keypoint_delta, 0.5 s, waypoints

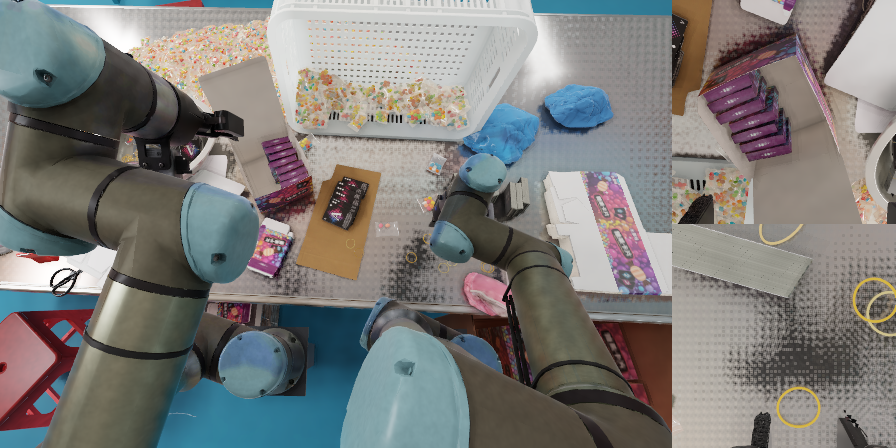R 256 791 291, 0 100 0, -9 0 -100, 37. L -226 435 342, 0 89 46, -100 0 0, 88. Camera 852, -1 93 37, 100 2 0

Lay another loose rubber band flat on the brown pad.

R500548501500500505499500496
